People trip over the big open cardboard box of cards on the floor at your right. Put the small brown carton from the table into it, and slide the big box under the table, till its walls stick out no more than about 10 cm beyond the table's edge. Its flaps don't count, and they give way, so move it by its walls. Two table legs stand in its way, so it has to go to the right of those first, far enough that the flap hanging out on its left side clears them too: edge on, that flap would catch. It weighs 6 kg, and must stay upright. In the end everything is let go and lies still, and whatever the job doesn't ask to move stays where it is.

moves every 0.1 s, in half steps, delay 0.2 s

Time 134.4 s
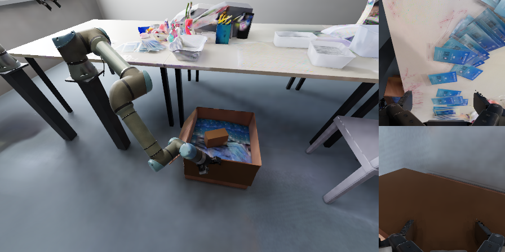C546 R537723373553583519415552507087 L262546595557582491515500599087

R502500514
R505496515
R509492514
R509492516
R508490519
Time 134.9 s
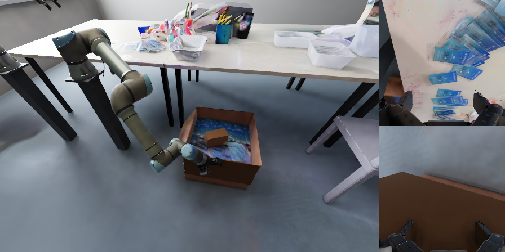C546 R537725373552583518415552507087 L262546595557582491515500599087

R509492522
R511492524
R500500500500500500500
R500500500
R498506486
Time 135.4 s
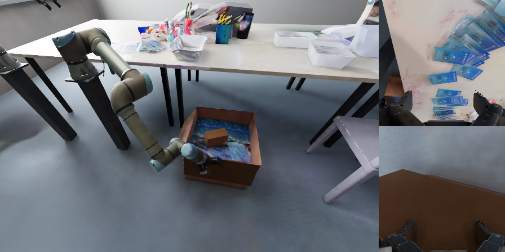C546 R537724374552584518415552508087 L262546595557582491515500599087

R498504488
R498504494
hold
hold
R502498506
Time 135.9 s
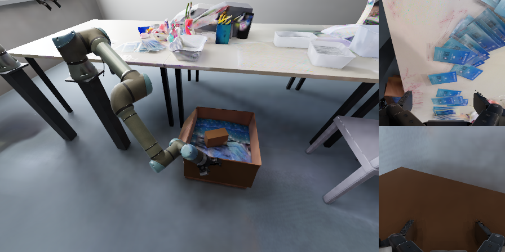C546 R537725372552583518415552507087 L262546595557582491515500599087

R503496510501498498500
R504494511
R507490508
R504492507
R507492508
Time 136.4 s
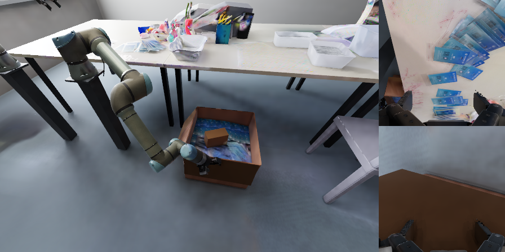C546 R537725374553583519415552507087 L262546595557582491515500599087

R507492510
R508492512
R507490515
R507492517
R510492518
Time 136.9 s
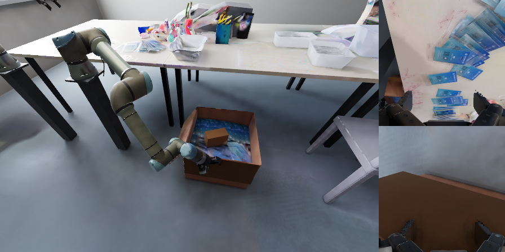C546 R537724374553583518415552508087 L262546595557582491515500599087

R510494520
R511492522
R509492522
R511494522
R511494522
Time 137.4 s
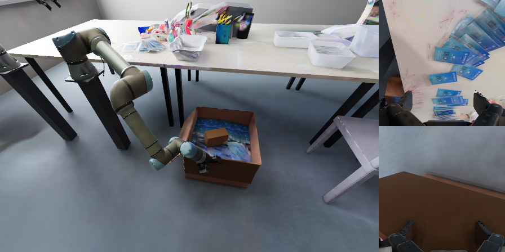C546 R537723375553583518415552508087 L262546595557582491515500599087

R500500500500500500500
R500500500
R496506489
R497506490
R498504494
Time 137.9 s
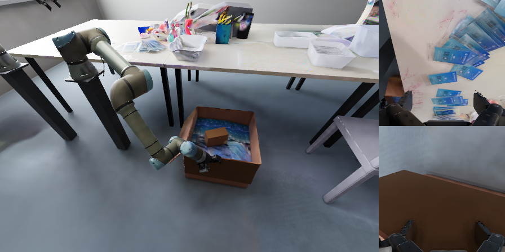C546 R537723376553583518415552508087 L262546595557582491515500599087

hold
hold
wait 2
R502498506
R501498510502498499500
R504494511
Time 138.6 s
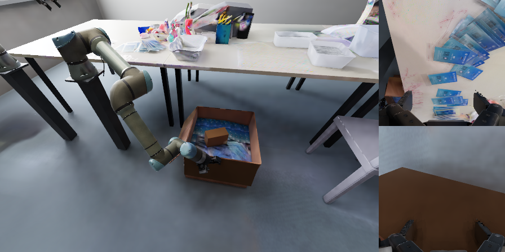C546 R537724375553583518415552508087 L262546595557582491515500599087

R504492507
R504492507
R505494509
R506492513
R507492515
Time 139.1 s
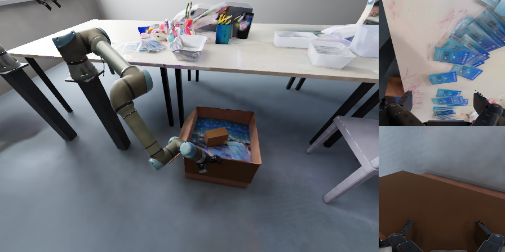C546 R536723376553583519415552508087 L262546595557582491515500599087

R507492517
R508494519
R508494520
R508494520
R508494520
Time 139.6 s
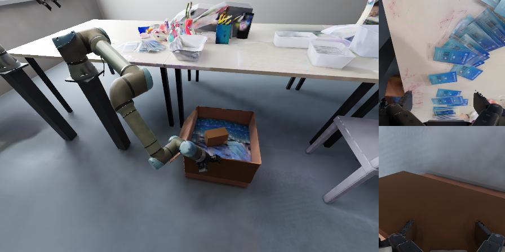C546 R536722377553583518415552508087 L262546595557582491515500599087

R508496520
R508496519
R508496519
R508496519
R508496519
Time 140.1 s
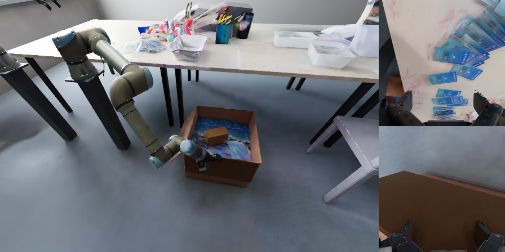C546 R537722378553583518415552508087 L262546595557582491515500599087

R508496519
R508496520
R508496520
R507494515
R504492507
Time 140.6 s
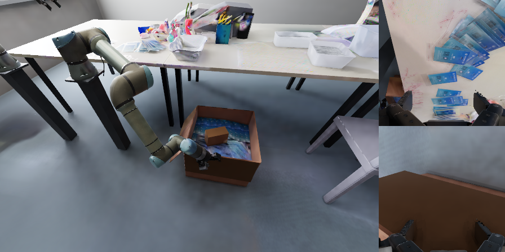C546 R537721379553583518415552508087 L262546595557582491515500599087

R504494507
R506496506
R506496506
R504496507
R500500506
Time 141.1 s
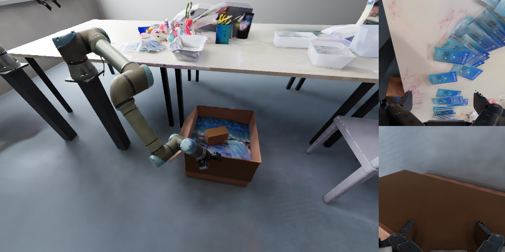C546 R537720379553583519415552508087 L262546595557582491515500599087

R502500506
R502502506
R502502506
R500502506
R500502506
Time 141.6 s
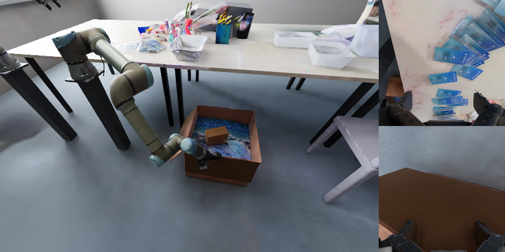C546 R538720379553583519415552508087 L262546595557582491515500599087

R502502506
R502502506
R502502506
R500502506
R500502506
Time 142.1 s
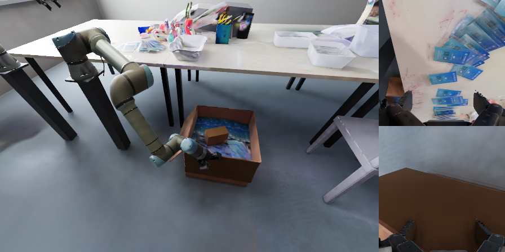C546 R538720379553583519415552508088 L262546595557582491515500599087

R507510502
R513520496
R517528493
R516528491
R510516499
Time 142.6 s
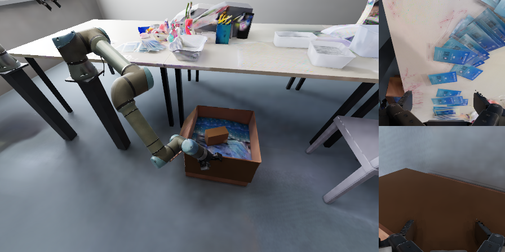C546 R539722379553583519415552508087 L262546595557582491515500599087

R505506509
R500498513
R504494513
R507494515
R507494517
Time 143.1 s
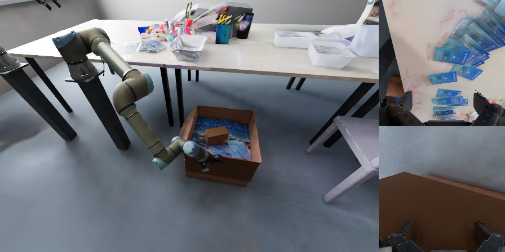C546 R540724378553583519415552508087 L262546595557582491515500599087

R508494520
R508494520
R509494522
R508494520
R509494522
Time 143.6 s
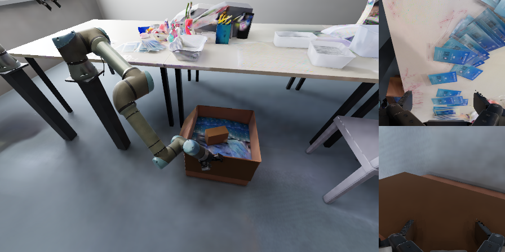C546 R540724379553583518415552508087 L262546595557582491515500599087

R509494522
R509494522
R509494522
R508494520
R508494520
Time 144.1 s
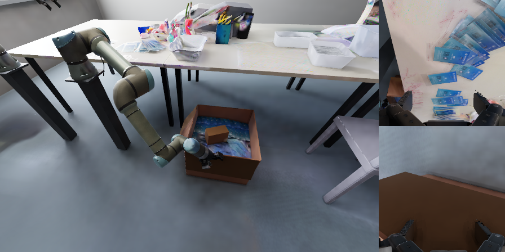C546 R541723382553583518415552508087 L262546595557582491515500599087

R508494520
R509494522
R509494522
R509494522
R508496519
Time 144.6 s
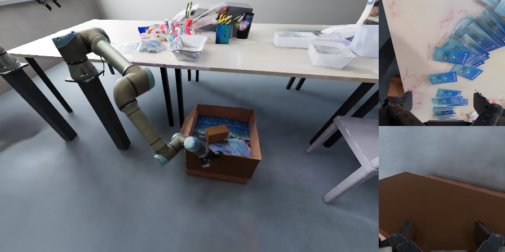C546 R541722383553583518415552508087 L262546595557582491515500599087

R500500500500500500500
R500500500
R499506490
R497506490
R498504492
